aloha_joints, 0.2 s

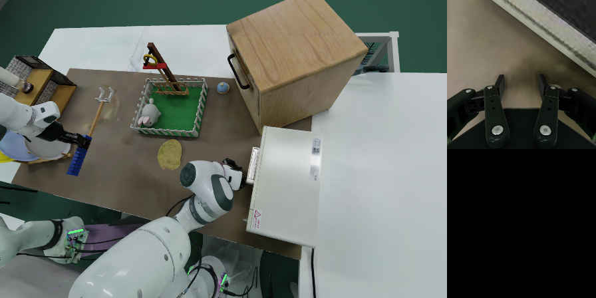R joints -51 -8 42 -157 -48 163 91, 444 -464 14, 26 -34 -90, -79 -61 0, 50. L joints -29 -16 -2 -128 -1 112 -29, 414 175 225, -1 0 -100, 5 -100 0, 21. Camera 295 -561 810, 29 24 -93, 21 -96 -18
[-0.502, -0.280, -0.034, -2.234, -0.023, 1.949, -0.514, 0.25, -0.883, -0.138, 0.726, -2.739, -0.841, 2.848, 1.582, 0.57]

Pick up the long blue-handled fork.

[-0.502, -0.280, -0.034, -2.234, -0.023, 1.949, -0.514, 0.00, -0.898, -0.118, 0.732, -2.734, -0.892, 2.849, 1.624, 0.57]
